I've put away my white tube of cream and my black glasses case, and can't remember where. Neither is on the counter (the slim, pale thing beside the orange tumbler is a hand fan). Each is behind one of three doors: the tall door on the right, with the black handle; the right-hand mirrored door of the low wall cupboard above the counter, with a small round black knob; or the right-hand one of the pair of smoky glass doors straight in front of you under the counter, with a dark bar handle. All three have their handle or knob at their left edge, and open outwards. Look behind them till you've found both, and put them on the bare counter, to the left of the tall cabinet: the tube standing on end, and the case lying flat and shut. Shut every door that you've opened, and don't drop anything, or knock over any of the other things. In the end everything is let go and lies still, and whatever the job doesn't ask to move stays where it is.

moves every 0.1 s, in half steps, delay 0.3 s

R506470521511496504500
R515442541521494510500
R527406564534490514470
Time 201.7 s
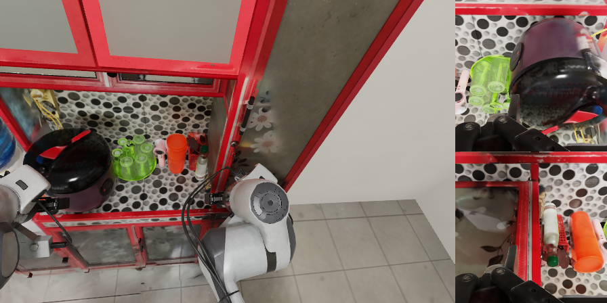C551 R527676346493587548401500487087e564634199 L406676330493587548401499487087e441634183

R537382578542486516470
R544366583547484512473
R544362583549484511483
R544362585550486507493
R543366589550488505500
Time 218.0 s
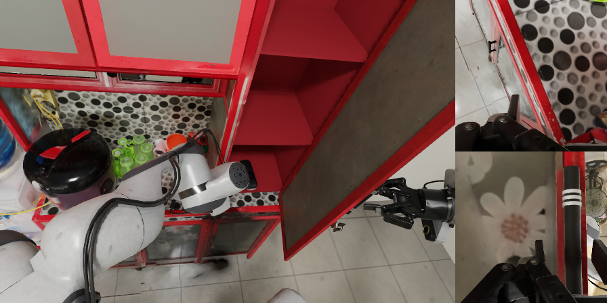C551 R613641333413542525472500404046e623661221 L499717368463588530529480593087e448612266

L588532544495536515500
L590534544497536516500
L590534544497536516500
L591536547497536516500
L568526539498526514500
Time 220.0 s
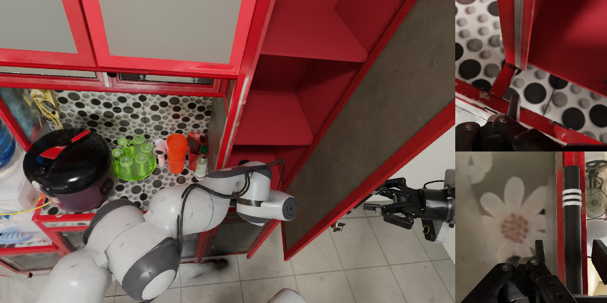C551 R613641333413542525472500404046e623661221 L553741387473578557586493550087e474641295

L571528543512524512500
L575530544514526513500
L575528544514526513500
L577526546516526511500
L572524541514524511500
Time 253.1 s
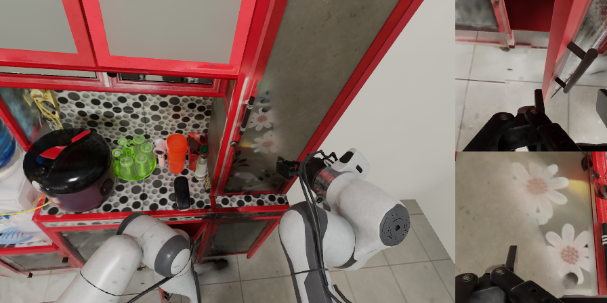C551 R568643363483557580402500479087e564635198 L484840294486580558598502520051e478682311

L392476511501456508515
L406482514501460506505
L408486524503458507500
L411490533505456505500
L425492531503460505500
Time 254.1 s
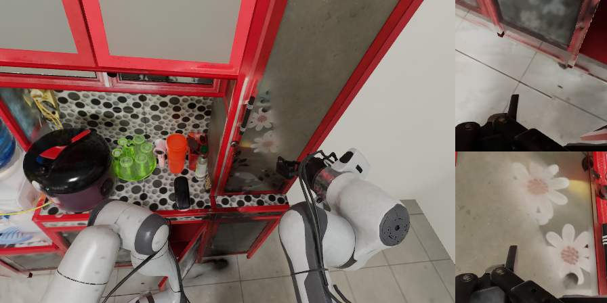C551 R568643363483557580402501479087e564635198 L453833301461577550581504559087e461676319

L511500577506516501500
L520502581506524501500
L534502583507536505500
L546500581506546509500
L571500559506550509500
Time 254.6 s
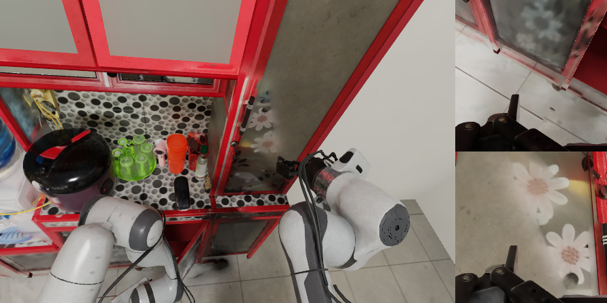C551 R568643363484557580402500480087e564635198 L451831313460574554580500560087e458672319

L589500536506550509500
L578500520505538507500
L584500509505538507500
L590500506505538505500
L576500507505532505500
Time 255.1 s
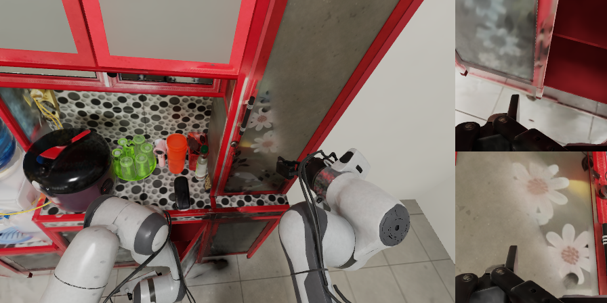C551 R568643363484557580402500480087e564635198 L460830323473572564592499540087e463670317

L582500507505532505500
L588500506507534505500
L576502507505530505500
L584502505507532505500
L585502503507532505500
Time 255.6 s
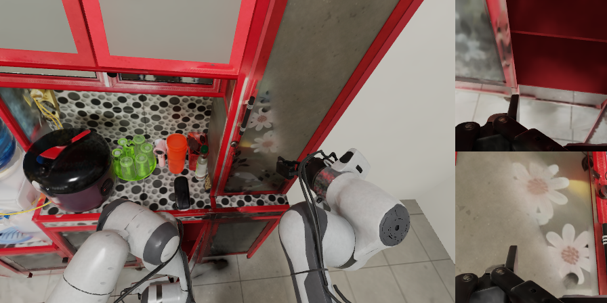C551 R568643363484557580402500480087e564635198 L474830322485570570597499522087e471670314

L579502504507530505500
L572504505505526505500
L564506505505522505500
L555506508505518505500
L549506509503516505500
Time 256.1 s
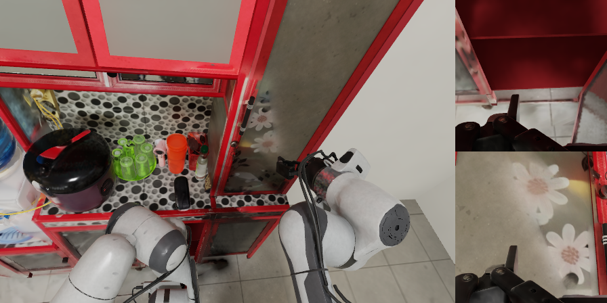C551 R568643363484557580402500480087e564635198 L487829321497569573600498506087e476670310

L541508509503512505500
L537508511503508505500
L533510510503506505500
L531510510501506504500
L529512509501504506500
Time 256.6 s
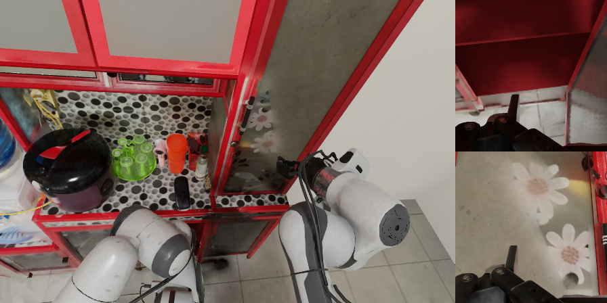C551 R568643363484557580402500480087e564635198 L496828321503568574600498498087e479670309

L525514509501504506500
L519514507501502506500
L513514504501502506500
L509516504501502506500
L506516503499500508500
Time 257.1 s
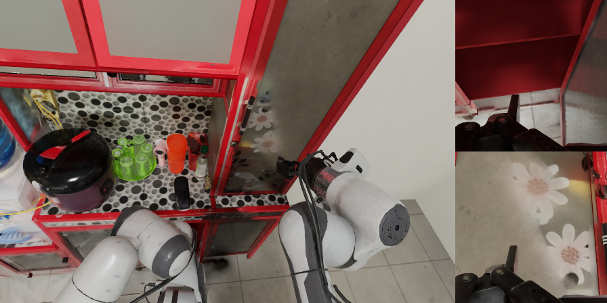C551 R568643363484557580402500480087e564635198 L500827322504567574600498496087e479670308

L506516503499500508500
L506516503499500508500
L504516501
L502514498
L500510498
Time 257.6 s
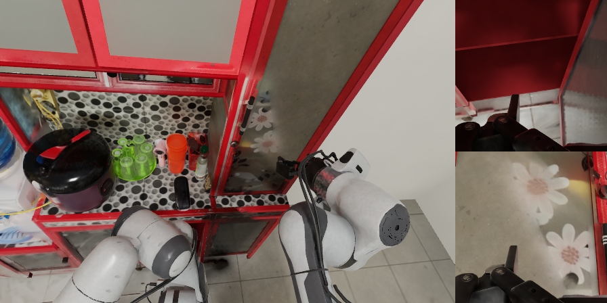C551 R568643363484557580402500480087e564635198 L501827322504567574600499495087e479670308

L498506498
hold
hold
hold
L498496502
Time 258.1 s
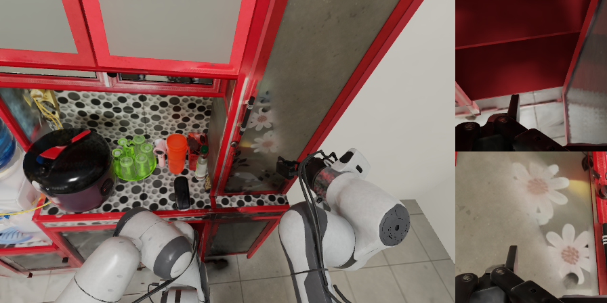C551 R568643363484557580402500480087e564635198 L501830322503567574600501495087e480672308

L498496502
L498496502
L500496502
L498496502
L498496502
L500496502
L476506518
L453516536
L451518538
L449504548497488491500
L452490552497476483500
L469470549496464477500
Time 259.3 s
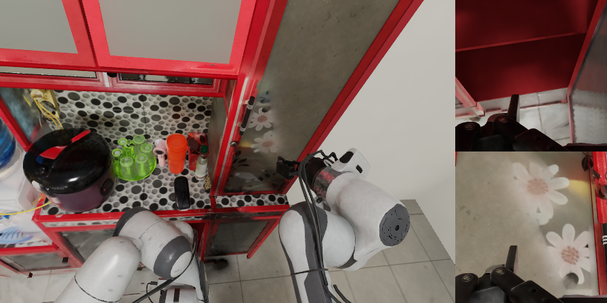C551 R568643363484557580402500480087e564635198 L496831325501567574600504496087e478672309

L484454544494456475500
L501440531494450475500
L513432519495448473500
L520428512495448473460
L519430505495448473460
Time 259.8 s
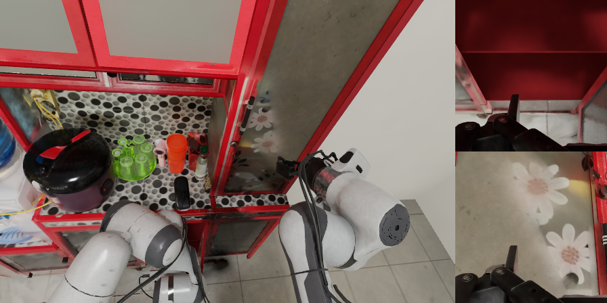C551 R568643363484557580402500480087e564635198 L490827334491569572598496517087e471668313

L520430502495448473460
L520428500495448473460
L525428498495448473460
L529428497495448473460
L536430494495450473460e478442478
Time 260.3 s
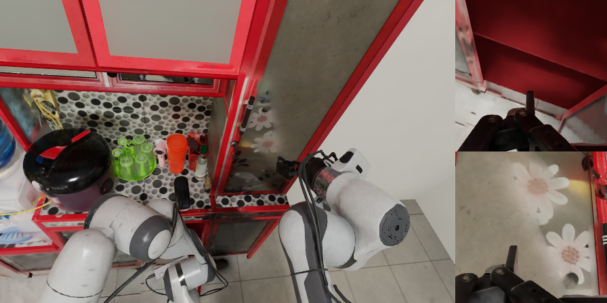C551 R568643363484557580402500480087e564635198 L495816336480574564588484545059e465659312

L541430495495450473467e480446476
L550434495495450473477
L556436494495450471487
L561442491493450470500
L563446489491448470500
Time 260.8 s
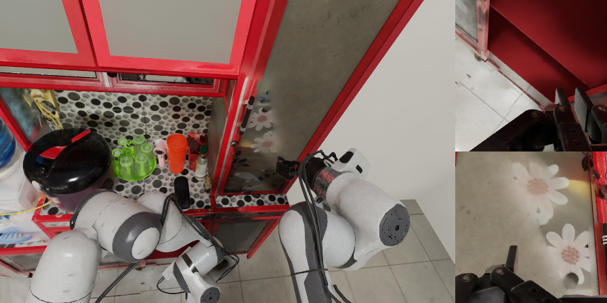C551 R568643363484557580402500480087e564635198 L503804335474581553567476570008e461649309

L567456488489450472500
L572462486489450472500
L576480483487450473500
L579494480485450473500
L571528480484456475500
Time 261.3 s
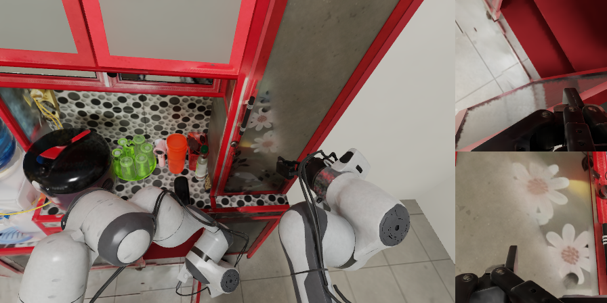C551 R568643363484557580402500480087e564635198 L517793332476589539539472588000e458644307

L564562481483460479500
L539568487486472485500e518564534
L520588491489480492500e527574533
L507602497494486497500
L502588500498490500500
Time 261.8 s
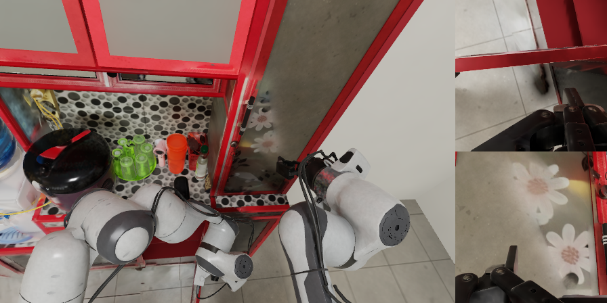C551 R568643363484557580402500480087e564635198 L531792329483595526513476596000e459646308

L477580504502498502500
L454572510506506503500
L455554514508506503500
L436538515507514505500
L421522512509524508500
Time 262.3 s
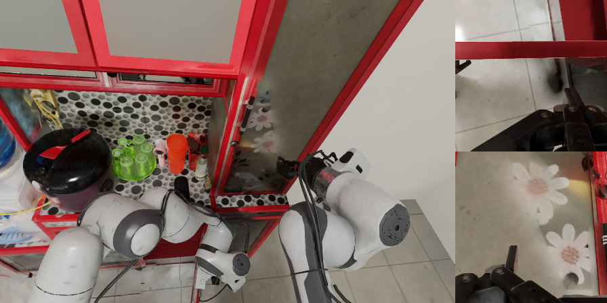C551 R568643363484557580402500480087e564635198 L531804327483597520508482598000e462655312

L430512508507522507500
L412504513508532512500
L401498521510540514500
L391494531511548518500
L383492538511552520500e480456484
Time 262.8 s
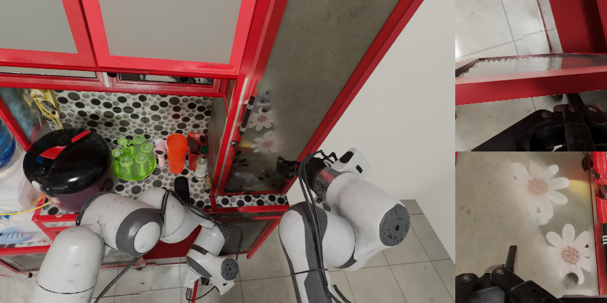C551 R568643363484557580402500480087e564635198 L522811328483596524519480596000e460657313

L386490547511554520500
L389490551511554520500
L396488557512554523500
L402488560512554523500
L409488565512554523500
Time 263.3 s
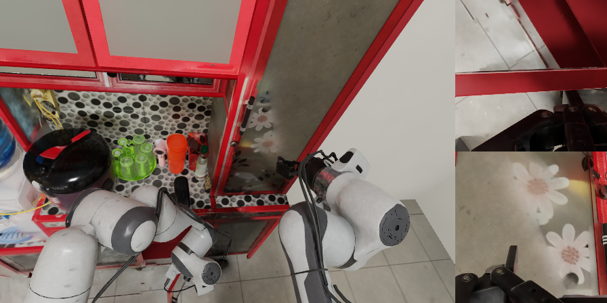C551 R568643363484557580402500480087e564635198 L507811333482593533547479586000e457652313

L415490568510554522500
L422490573510554522500
L427490576510554522500
L435492580510554522500
L443494581510552522500
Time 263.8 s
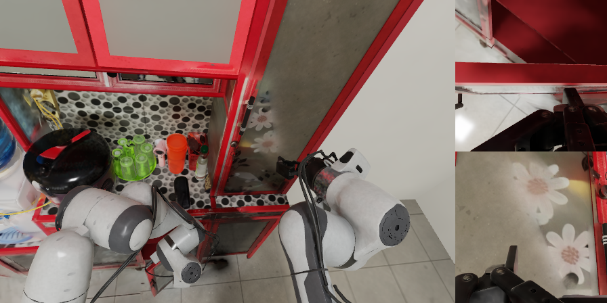C551 R568643363484557580402500480087e564635198 L492811344483588544574482565000e454649312

L460496564509538518500
L469498561509536516500
L476498557507534516500
L478500553508534514500
L482502544506526511500
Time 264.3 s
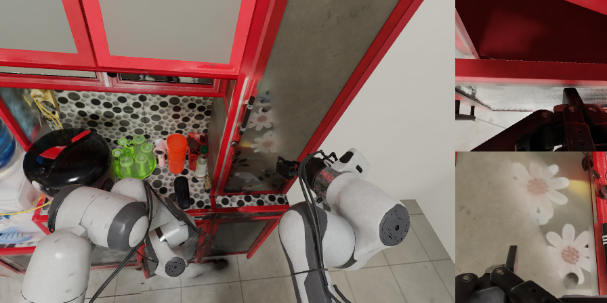C551 R568643363484557580402500480087e564635198 L482810356486584553591490540000e451649312

L485504540504522509500
L488506534504520509500
L490508533504520509500
L491510527503516507500
L491510525503516507500
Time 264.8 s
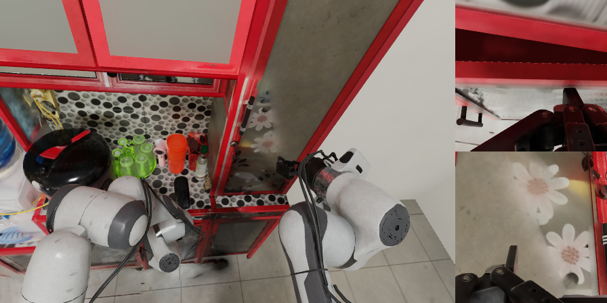C551 R568643363484557580402500480087e564635198 L479809363488581557596495526000e451649313

L493512525503516507500
L493512527503516507500
L493514527503516507500
L494514523503512505500
L495516517504510503500
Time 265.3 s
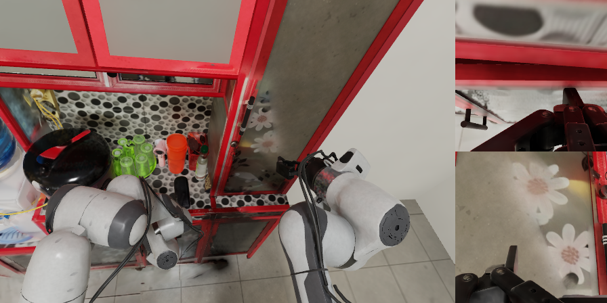C551 R568643363484557580402500480087e564635198 L479808367490580559598499519000e450649313

L496516511502508502500
L496516509502506502500
L497516508502506502500
L497516508
L497516508
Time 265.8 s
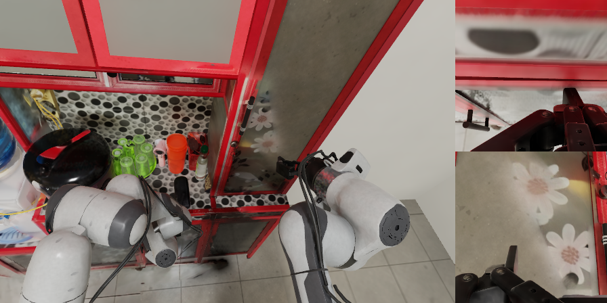C551 R568643363484557580402500480087e564635198 L478808369491579560599500515000e450649313

L497512506
L497506504
hold
hold
L502496502
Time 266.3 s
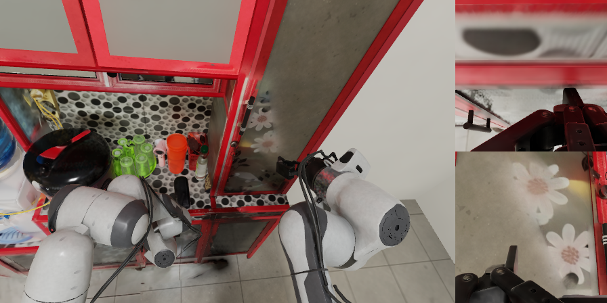C551 R568643363484557580402500480087e564635198 L478810369491579561599501512000e451651314

L502496502
L502496502
L502496502
L502496502
L502496502
L500496502
L500496502
L502478476
L506460452
L506456446
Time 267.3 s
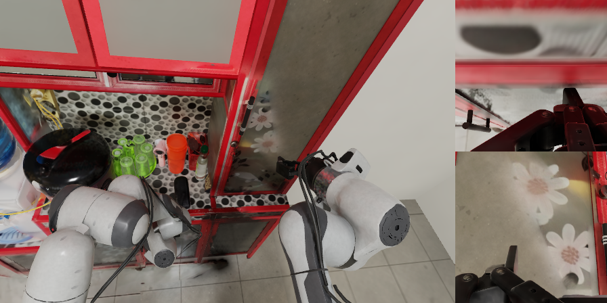C551 R568643363484557580402500480087e564635198 L478811370492579561599501512000e451651314

L503442427
L497432416502496502500
L493430415
L473418424504486503500
L456408437505480505500
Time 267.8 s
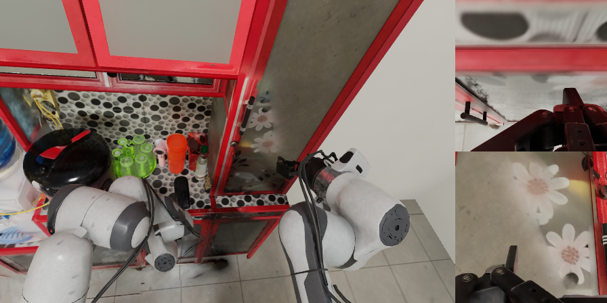C551 R568643363484557580402500480087e564635198 L480806364493579561599500511000e452645310

L441400445507474505500
L447414456505478505500
L442414461508474503500
L435414466509470504500
L429410467509464504500
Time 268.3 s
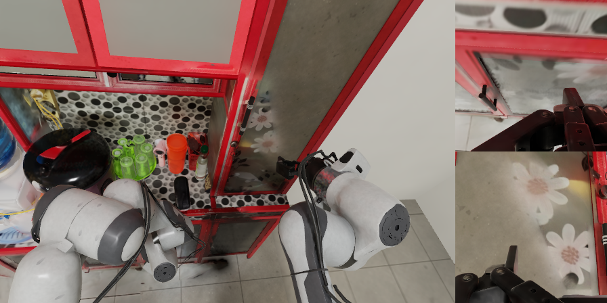C551 R568643363484557580402500480087e564635198 L477794356489578562598499519000e452635302

L441428469508472503500
L438426471508470501500
L430424473508466501500
L425426474508464501500
L419420475510462500500
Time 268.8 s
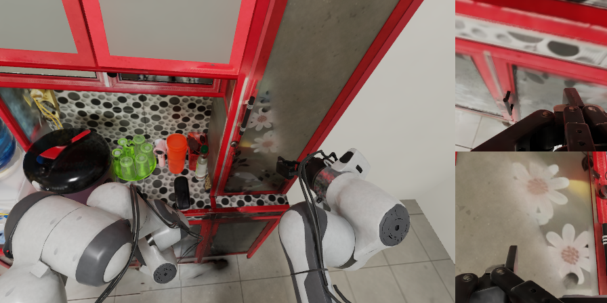C551 R568643363484557580402500480087e564635198 L470781355479574563594497535000e449625292

L415416477511458498500
L423426476509462497500
L421426476509460496540
L419424475511458494540
L430438473509464496540
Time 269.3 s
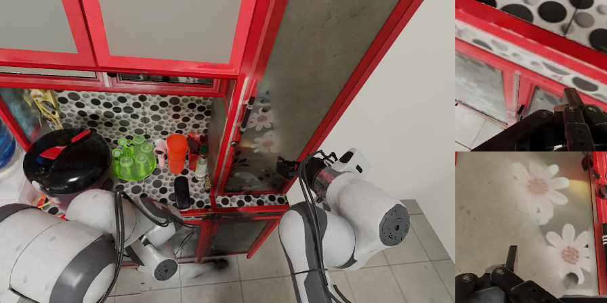C551 R568643363484557580402500480087e564635198 L461768355468571563584491553000e446617281

L426434472509462494540
L424432472510458492540
L434446472507464493540
L432442474510462492540
L428438471510458488537
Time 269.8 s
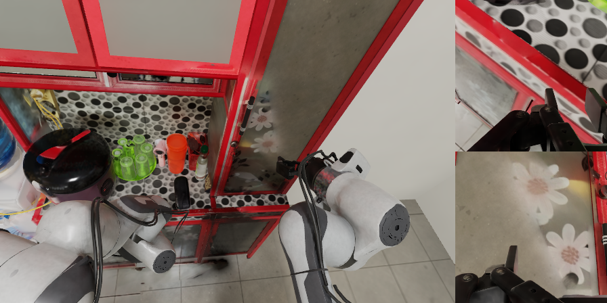C551 R568643363484557580402500480087e564635198 L451756356458568560569481570036e442612269

L422432472513452484527
L420426471513450482517
L420426469516450478508
L424428468516450477500
L427432467517452475500
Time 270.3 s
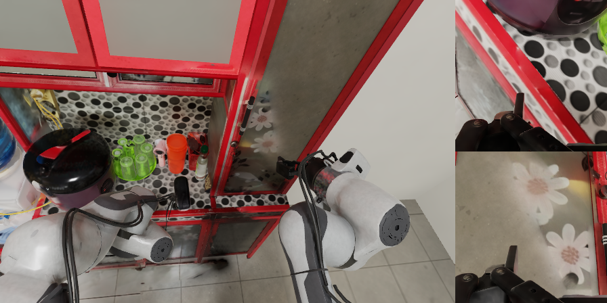C551 R568643363484557580402500480087e564635198 L442744357450567555548469582084e438609258

L431436467515454472500
R470494507499502496500 L437440466515456472500
R443486512497504491500 L441444467515456470500
R445486514497504491500 L457464468510468477500
R438484519498506489500 L463474469508474479500
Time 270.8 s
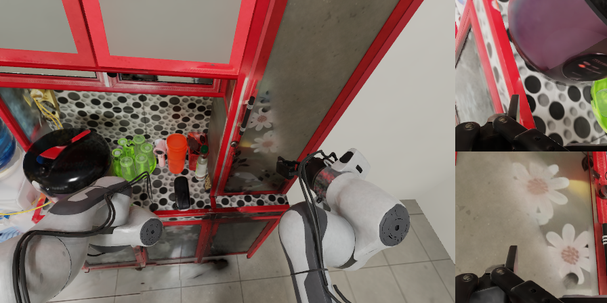C551 R568643363484557580402501479087e563635198 L430729357445569548516452586087e435607243

R439482524498508489500 L467480468508476479500
R432476528498510487500 L467480470508474477500
R451478526498510489500 L473488471505480483500
R450478530500512490500 L472486473505480483500
R446476531502512490500 L472484473505478481500
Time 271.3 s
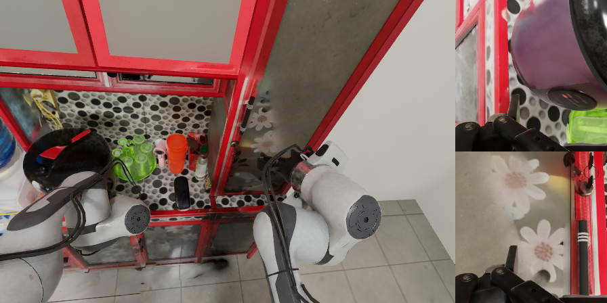C551 R554641365487559580402506480087e560634199 L422719356446571545492443582087e432608232

R433474533502512488500 L470480474508476477500
R448476527502510490500 L474488475505480481500
R446476529501510492470 L474486475507480481500
R442474530503510492470 L476486475508480479500
R429472532505510493473 L474482475509478475500
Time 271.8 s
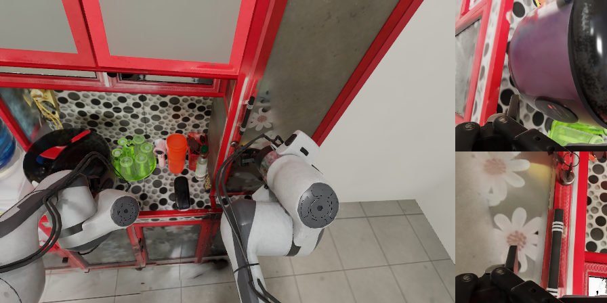C551 R540638368494559581402512484087e553631202 L418713356448574543476439576087e430609226

R444474529505508495483 L478490476505482481500
R442474530505508495493 L478486476508482479500
R437474531507508495500 L478486478508482479500
R425472533509508496500 L476482477509480475500
R442476530507508497500 L480490478506484479500
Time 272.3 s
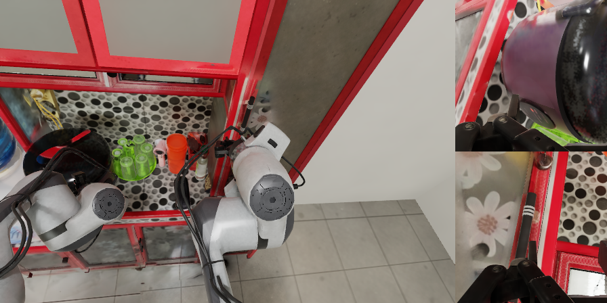C551 R526636370499557582402517487057e546629205 L413707355452576543460437567087e429611220

R439476532507508497500 L480488478508484479500
R435472533508506499500 L479486480508482477500
R423470535510506500500 L477482480510480475500e485518459
R440474530508506499500 L483488481508484479500e488516465
R437476531508506501500 L485486483510484477500
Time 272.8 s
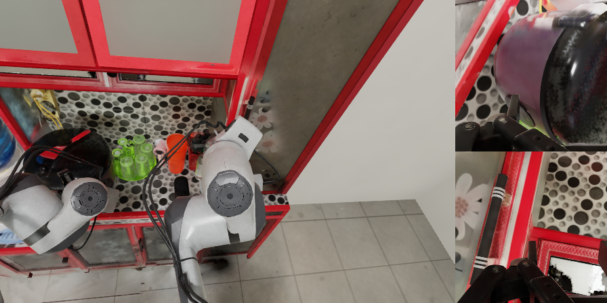C551 R513634373502553585402519490057e539628208 L409701354456579543446438557087e427613214

R431474532510504502500 L489484484510484475500
R419472534509504504500 L489480484511482472500
R436476531508504501500 L493488484508488477500
R433474533508504503500 L490484486508488477500
R429472536509504504500 L490482486510486475500
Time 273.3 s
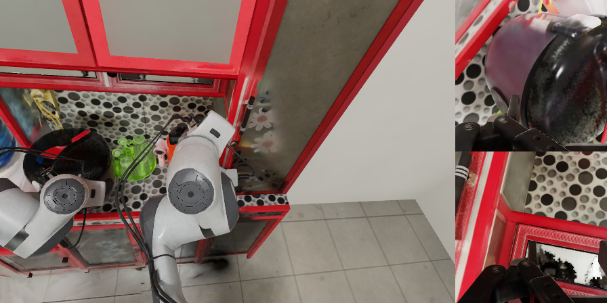C551 R499632376503549587402519492057e532628211 L404696352461580545433442546087e425616208

R416472538511502506500 L488478488511484472500
R435476533509502506500 L492484488510488477500
R433476535509502506500 L492480490510488477500
R427474534509500508500 L492478490510488475500
R414472537511500508500 L488476490513486472500
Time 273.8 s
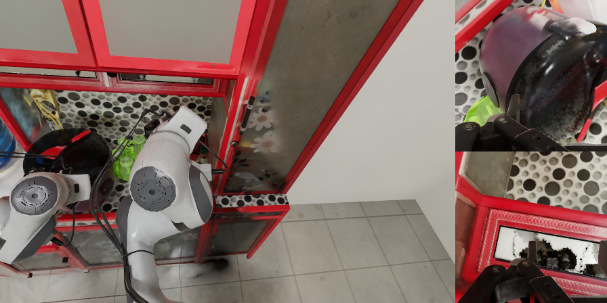C551 R485630379502544590402517494057e525628215 L401690351468581548421449534087e423619203

R431476532509500508500 L491482492510488477500
R429476536509500508500 L491480492510488475500
R424476537508500510500 L491478492511488473500e482522474
R411474541510498510500 L487472492514486470500e479526472
R429476536508498510500 L493478493510490475500
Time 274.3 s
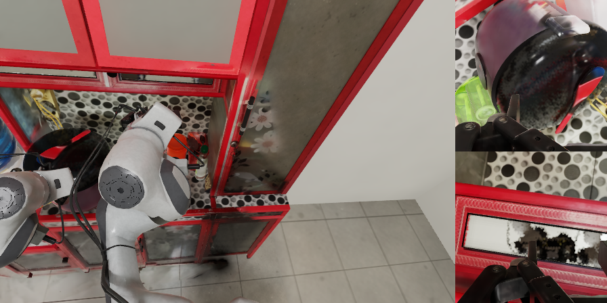C551 R470629382500539592401514494057e518629220 L397685349475581553412458523087e421623197

R428476538508498510500 L495476493513490474500
R424476539508496512500 L495476493513490474500
R409476543508494514500 L491470492514488470500
R429478536506496511500 L495478495510492475500
R426480542506496513500 L495474495513492474500
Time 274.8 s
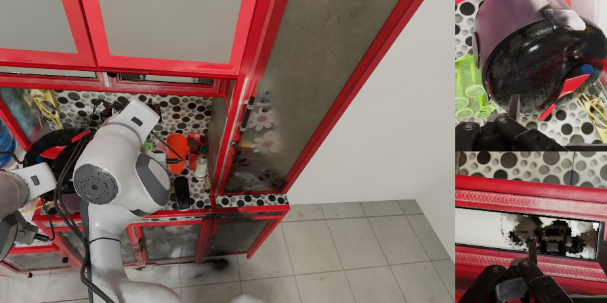C551 R458628386497535594401510493057e512630225 L393680348481579558406468513087e418626193

R427478544506496513500 L497476495513492474500
R425480545506494513500 L497474495513492474500
R431480543506494513500 L497476495512494476500
R451480534504496511500 L502482498509496481500
R465482536503498509500 L502484498507498483500
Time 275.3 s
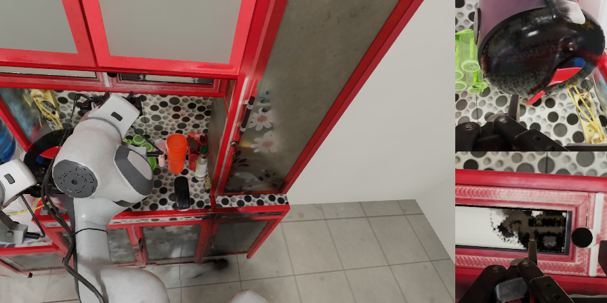C551 R445627391492530595401506490057e506631231 L390674347488577563402481504087e416630189

R477484537501498508500 L504486501507498483500
R481488539501498508500 L504486501507498485500
R483488538499498506500 L504486501507498485500
R486488534499498506500 L504486501506498487500
R484488532499498506500 L504488501506498487500
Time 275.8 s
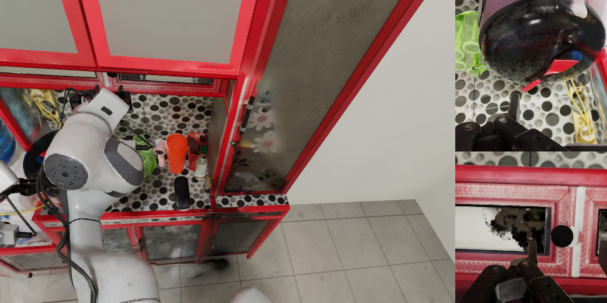C551 R438627396490528595401503489057e502632237 L387671346493574567400490499087e415634186

R485488530501498506500 L504488501506498487500
R485488530501498506500 L504488501506498487500
R488486524501498506500 L506492503504500491500
R489486518499498506500 L508494503501500492500
R491484515499498506500 L509496504501502494500
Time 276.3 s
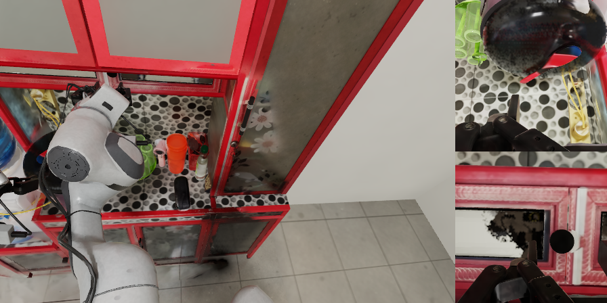C551 R437628400490528595401503489057e501632241 L386669345495572570400496497087e414635185

R490484512499498506500 L511498504e489502502
R492484511 L509498504
R492484511 L509498504
R494486511 L508498503
R497492508 L504500501
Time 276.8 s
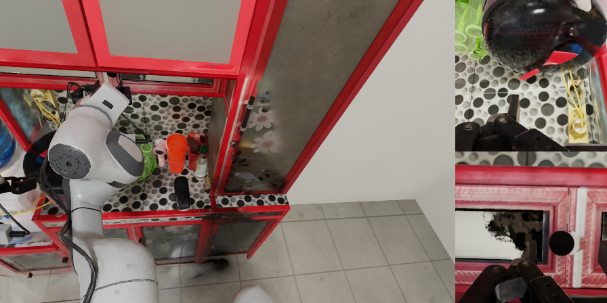C551 R436629401489528595401502488057e500632243 L386668345496571571400499496087e413636184

R497496504
hold
hold
hold
R502504498
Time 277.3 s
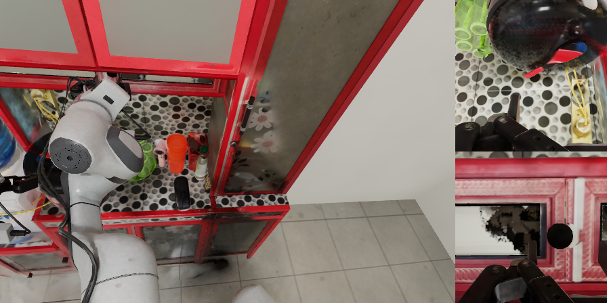C551 R435626403488528595401499488057e500632245 L387668346498570571400500497087e412636184

R502502498
hold
hold
hold
hold
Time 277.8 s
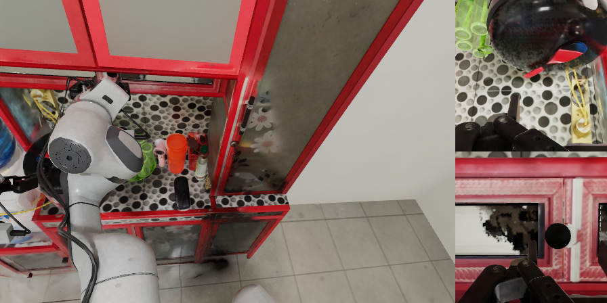C551 R435626403488528595401500487057e500632245 L387668346498570571400501497087e412637184

hold
R502508521
R502516545
R502518559
R499514563
R492504554
R486498544
R485492528504496503460
